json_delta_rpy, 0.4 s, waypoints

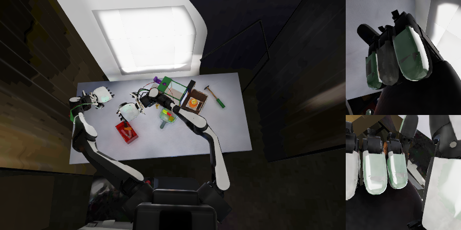R 395 292 185, -13 13 -98, 67 -72 -18, 20, tips 45 101 73, 49 53 77, 24 79 11, 36 79 -5, 51 78 -21. L 490 461 121, -11 -6 -99, 77 -63 -4, 25, tips 20 -101 68, 22 -48 70, 16 -78 7, 32 -76 -5, 50 -74 -17. Camera 6 18 1191, 35 0 -94, 1 -100 1

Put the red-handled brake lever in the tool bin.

{"right": {"position": {"x": 13.8, "y": -3.5, "z": 25.4}, "rotation": {"roll": 0.5, "pitch": -0.2, "yaw": 0.6}, "grip": 0.28, "thumb": {"thumb_x": 0.0, "thumb_y": -0.2, "thumb_z": -0.1}, "index": {"index_x": 0.0, "index_y": 0.7, "index_z": -0.3}}, "left": {"position": {"x": 0.1, "y": 0.1, "z": 0.1}, "grip": 0.32, "thumb": {"thumb_x": 0.1, "thumb_y": 0.8, "thumb_z": -0.2}, "index": {"index_x": 0.0, "index_y": -0.7, "index_z": -0.2}, "middle": {"middle_x": 0.0, "middle_y": 0.0, "middle_z": 0.1}, "ring": {"ring_x": 0.0, "ring_y": 0.0, "ring_z": 0.1}, "little": {"little_x": -0.1, "little_y": 0.0, "little_z": -0.1}}}
